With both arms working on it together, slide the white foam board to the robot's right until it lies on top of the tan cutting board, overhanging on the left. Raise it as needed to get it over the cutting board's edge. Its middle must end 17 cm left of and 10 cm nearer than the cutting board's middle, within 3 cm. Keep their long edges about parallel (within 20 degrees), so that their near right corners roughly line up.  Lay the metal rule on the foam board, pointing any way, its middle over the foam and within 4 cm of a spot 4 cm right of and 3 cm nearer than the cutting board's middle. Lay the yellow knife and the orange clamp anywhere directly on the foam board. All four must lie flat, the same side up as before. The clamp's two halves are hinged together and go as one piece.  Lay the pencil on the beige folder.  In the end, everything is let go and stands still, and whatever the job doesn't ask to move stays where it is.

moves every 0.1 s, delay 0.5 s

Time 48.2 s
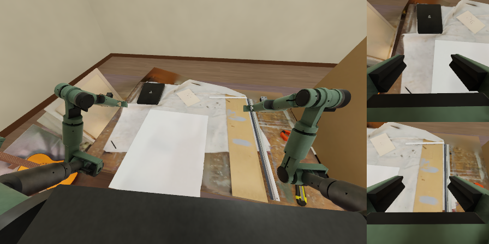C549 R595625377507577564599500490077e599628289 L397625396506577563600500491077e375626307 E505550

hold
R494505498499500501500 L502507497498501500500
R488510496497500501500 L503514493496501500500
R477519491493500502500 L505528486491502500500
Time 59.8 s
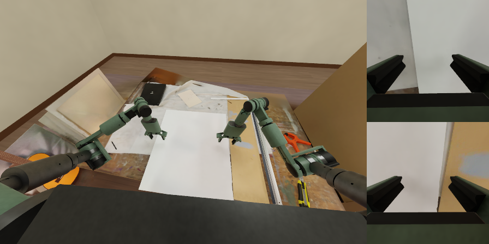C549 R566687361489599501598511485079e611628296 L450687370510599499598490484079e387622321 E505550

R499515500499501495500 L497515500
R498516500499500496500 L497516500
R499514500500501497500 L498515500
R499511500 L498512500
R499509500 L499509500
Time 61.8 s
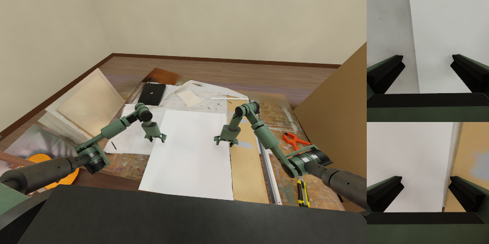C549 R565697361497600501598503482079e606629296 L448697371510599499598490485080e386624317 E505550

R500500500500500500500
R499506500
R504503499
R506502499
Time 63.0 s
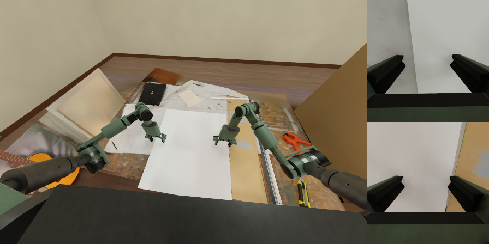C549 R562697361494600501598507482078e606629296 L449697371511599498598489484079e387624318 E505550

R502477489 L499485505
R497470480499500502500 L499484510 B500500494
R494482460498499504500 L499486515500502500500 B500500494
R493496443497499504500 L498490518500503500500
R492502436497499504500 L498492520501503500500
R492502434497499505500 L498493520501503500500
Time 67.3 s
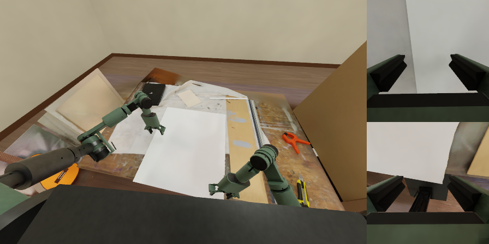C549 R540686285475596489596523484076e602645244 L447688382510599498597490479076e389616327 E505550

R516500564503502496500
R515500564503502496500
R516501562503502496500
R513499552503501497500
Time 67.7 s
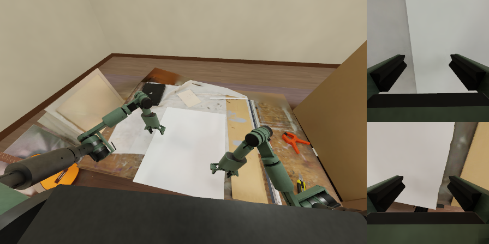C549 R547687312480598494597519482076e603642264 L447688382510599498597490479076e389616327 E505550

R510499542502501498500
R506499528
R504499516501501499500e495496507
R502499508e495499502
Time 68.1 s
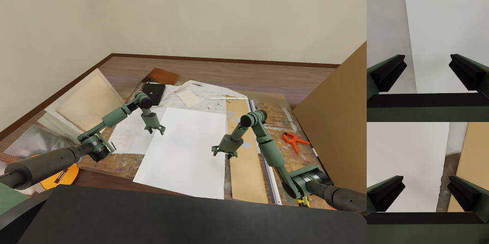C549 R553688336485599498597514480076e604637280 L447688382510599498597490479076e389616327 E505550

hold
hold
hold
R498508498 L500507499500501500500
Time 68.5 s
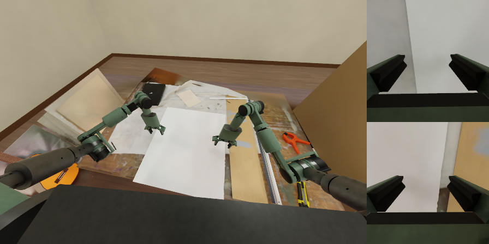C549 R558688355489599502597511478076e604631292 L447688382510599498597490479076e389616327 E505550

R496515498 L499515498
R496516498 L500515499500501500500
R497515498 L499515498
R499512498 L500511499
R500509499 L500509499
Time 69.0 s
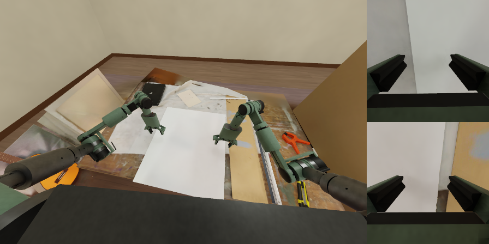C549 R559688356489599502597511478076e603631292 L447688382510599498597490478076e389617327 E505550

R500507500 L500508500
R500507500 L500508500
R500504500 L500504500
hold
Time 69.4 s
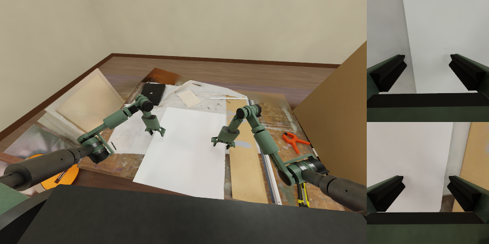C549 R557694356489599502597511478076e602632290 L447694382510599498597490478076e389618326 E505550

hold
hold
R500500500 L500499500
R500498500 L500498500
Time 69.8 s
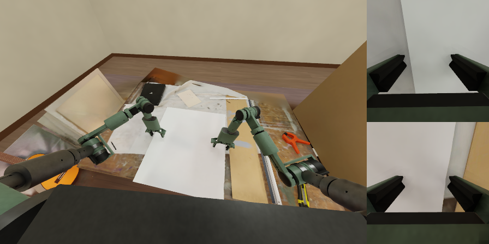C549 R557697356489599502597512477077e602633289 L447697382510599498597490478077e389618325 E505550

R497499501 L503499499
R494500502 L507500498
R492500502 L509499498
R491499502 L510499497
R492494502 L506494498
R495489501 L503489499
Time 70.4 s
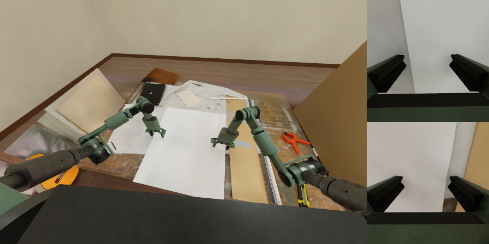C549 R557697356489599502597511477078e602633289 L447697382510599498597490478077e390618325 E505550

R495489500 L503490499
R496490501 L504491500
R497494501 L504495500
R497498500 L504498500
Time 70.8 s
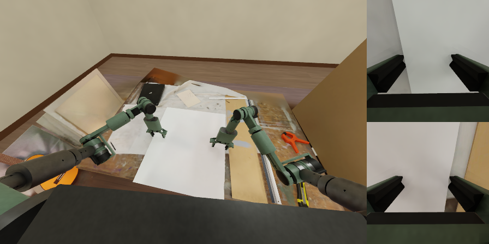C549 R556697356491600502597509477078e600632290 L448697381509600498597491478077e391619325 E505550

R497500500 L503499499
R497500500 L503499499
R497499500 L503499499
R497499501 L503500499
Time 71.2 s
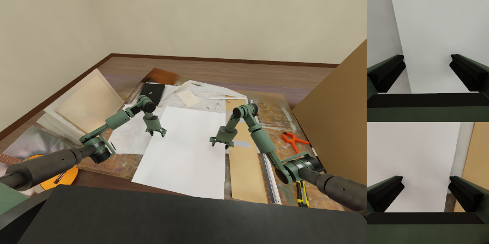C549 R555693356491600501597509477078e599631291 L448693381507600497597492478077e391618326 E505550

R497499501 L503500499
R497499500 L504499500
R497499500 L504500500
R497499501 L503500499
R497499501 L503499499
R497499500 L503500499
R497499500 L503500499
R505499501501499500500 L511499499
R512499502 L518499499
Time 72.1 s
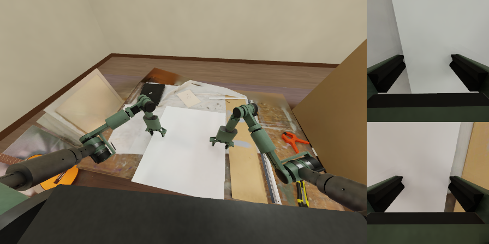C549 R555693356491600501597509477078e600631291 L448693381507600497597492478077e392618326 E505550

R523500503500499501500 L529499498500499499500
R532500504500498501500 L537499497
R536499504 L541499497500499499500
R535499504500498501500 L540499497500499499500
R536500504 L541498497500499499500
R536500504500498500500 L541498498500498499500
R535499504 L541499497
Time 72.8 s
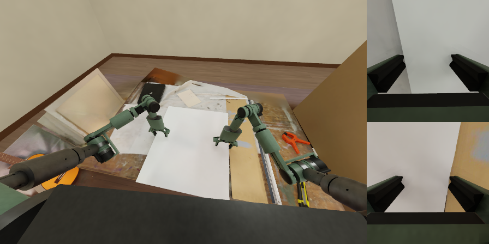C549 R563693357492600502597508479078e605632291 L455693380507600497598492479077e397617327 E505550

R535499504500498501500 L541499497500499499500
R536500504 L541498497500499499500
R535499504500498501500 L541498497501499499500
R533499504 L539498497501499499500
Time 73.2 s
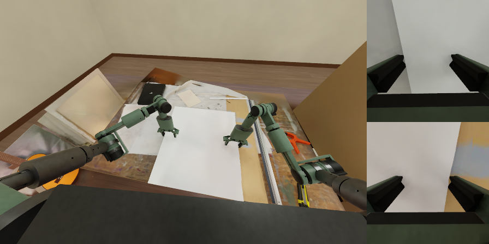C549 R578693358491600501598509481078e615631290 L469693379507600497598492481077e409615328 E505550

R531500504501498501500 L537498497500498499500
R519502502 L525501498e517486503
R508505501 L514504499e506491504
R501506501 L506506500
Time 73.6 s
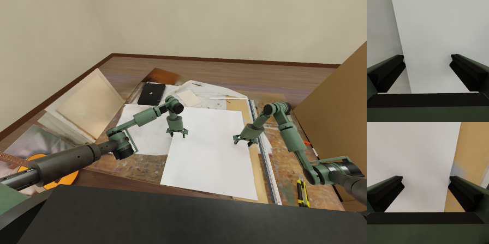C549 R596693360492600500598508484078e626630289 L487693378507600498598492484077e424611329 E505550

R498507500 L503507500
R501504499 L498504500
R504501499 L493501501
R504500499 L492500501
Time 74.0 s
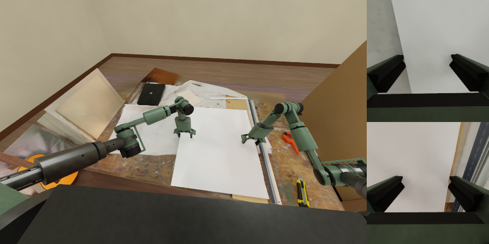C549 R608693361491600501599509486078e633628288 L498694377508600498599492486077e434606329 E505550

R505500499 L492500501e486499507
R503500500 L495500501e490497507
L498500501
hold
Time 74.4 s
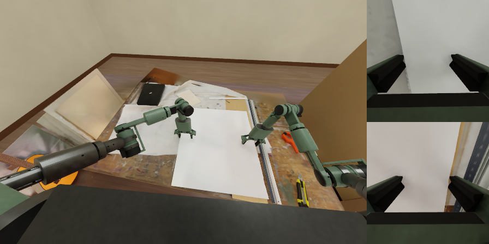C549 R608696361490600501599510486077e634628287 L499696378509600498599491485077e433605329 E505550

hold
hold
R501492499 L499492500
R502483500 L498485500
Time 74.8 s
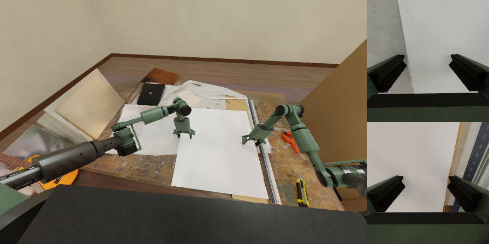C549 R609696361490599501599511487076e634628287 L498696378510599498598490485077e430605331 E505550

R511483506499501498490 L494473500
R520485513 L491462500
R535491524500501496484 L472473499503496501460
R546497532499502494491 L453488497506490503460
R542502530499503494495 L440498494507488504469
R534504526500503495500 L435501493508489504489
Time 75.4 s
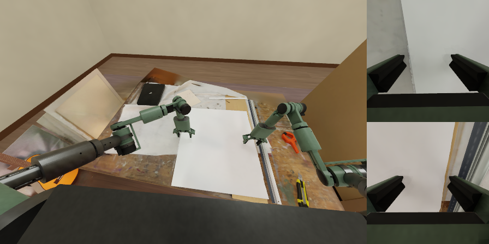C549 R610692361490599501599510487075e636627288 L497691377510599498598490485077e427605332 E505550

R520506515 L432503492508488505505
R507508506 L434502492508488505500
R502505502 L434502492508488505500
L435502492508488504500
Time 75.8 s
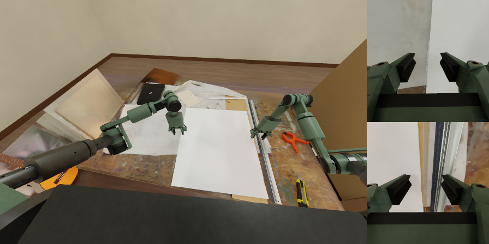C549 R625689372496600500599504484057e639620297 L484680377508600505600492495039e413609332 E505550

L434502492508488504500
L433502491507487505500
L435501492507487505500
L435501492508488504500
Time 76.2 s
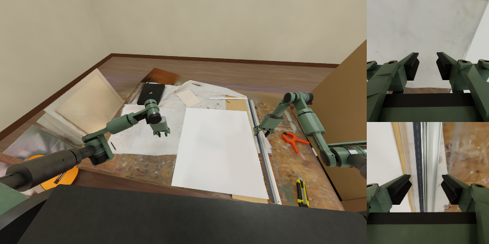C549 R633692377500600500598500482057e639616301 L456680374499598519599498512034e391618325 E505550

L434501491508488504500e462506463
L434501491508488505500e466505461
L434501492508487505500
L434501491507487504500
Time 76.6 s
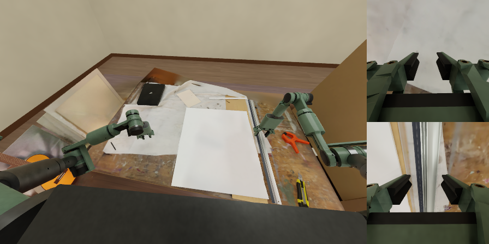C549 R633692377500600500598500482057e639616301 L428681371489595529595502532034e372622314 E505550

L436501491507488504500
L437502492508488505500
L454512494506491504500e484500467
L470521495503495502500e493504472
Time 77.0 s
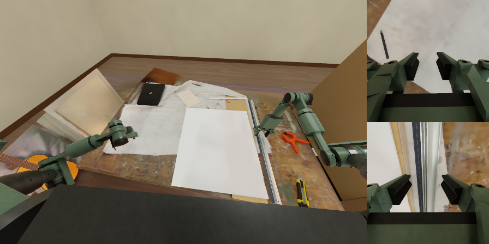C549 R633692377500600500598500482057e639616301 L403681368478590537588502547034e358624301 E505550

L486518496
L496512498
L500506499
hold
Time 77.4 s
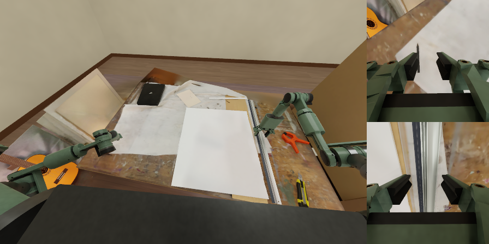C549 R633692377500600500598500482057e639616301 L373681365464583542576500565034e343621286 E505550

hold
hold
R501504499 L502503500500500500491
R503507499 L503506500500500500491
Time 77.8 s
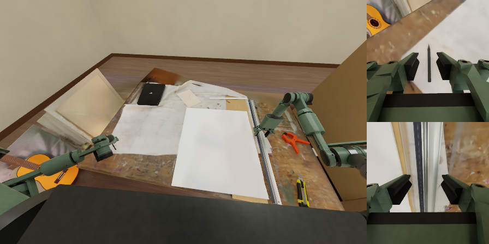C549 R633692377500600500598500482057e639616301 L367688364461582542574501567034e341622279 E505550

R502508500 L502508501500500500493
R501508500 L501508501
R500504500 L501507500
L500506500
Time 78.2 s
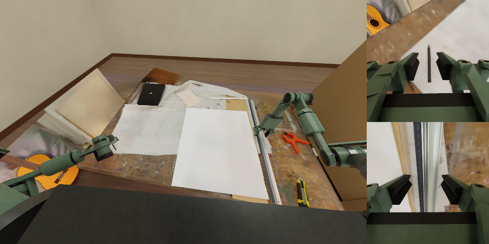C549 R633692377500600500598500482057e639616301 L367688364461582542574500567034e341622279 E505550

L500503500
hold
hold
hold
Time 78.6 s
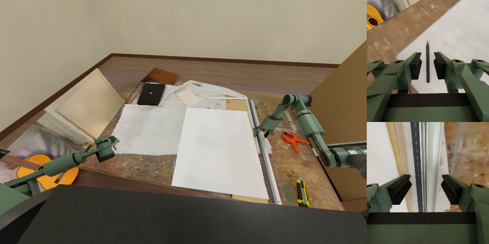C549 R633695377500600500598501482057e639617301 L368691364461582542574500567024e342623279 E505550

R500500500500500500460 L500500500500500500481
R500500500500500500460 L500500500500500500481
R500500500500500500460 L500500500500500500489
R501501499499500500460
R500500500500500500460
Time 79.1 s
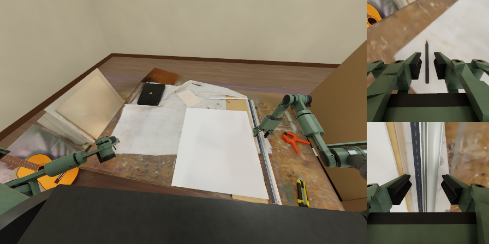C549 R633695377499600500598501482057e639617301 L368692364461582543574500567024e342623279 E505550

R500500500500500499460
R501495500 L500494500500500500506
R500490500 L500488500
R499485500 L500482500
